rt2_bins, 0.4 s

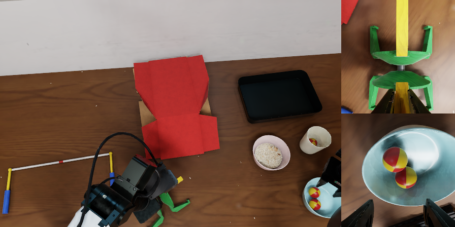R 214 -450 95, -18 17 -97, -67 -74 -1, 46. L 224 47 134, 21 -33 -92, -85 -52 -1, 12. Camera 69 3 896, 47 -3 -88, -8 -100 -1

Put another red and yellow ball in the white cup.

0 128 127 125 130 129 131 126 128 128 128 128 128 128 255
